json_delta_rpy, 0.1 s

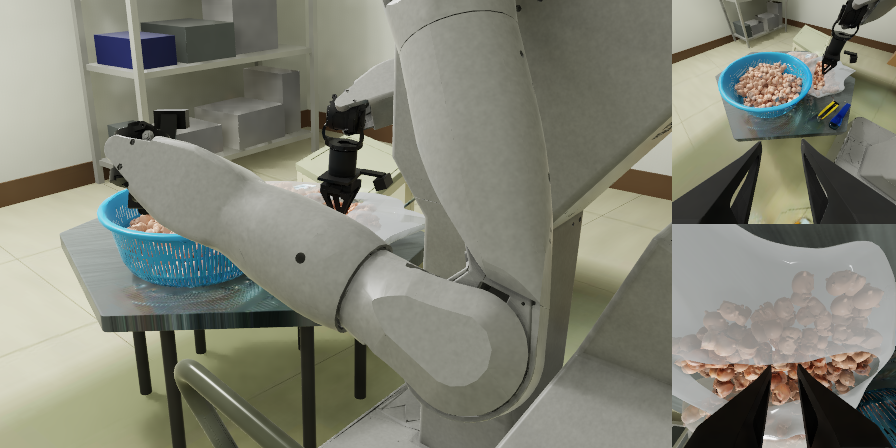R 473 -177 56, 7 2 -100, -34 94 0, 31. L 358 290 240, 55 -65 -53, -76 -65 0, 46. Camera -439 855 571, 62 -69 -36, -75 -66 -1

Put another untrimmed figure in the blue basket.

{"right": {"position": {"x": 0.3, "y": -1.4, "z": -5.5}, "rotation": {"roll": 0.0, "pitch": -0.2, "yaw": -0.2}, "grip": 0.36}, "left": {"grip": 0.53}}
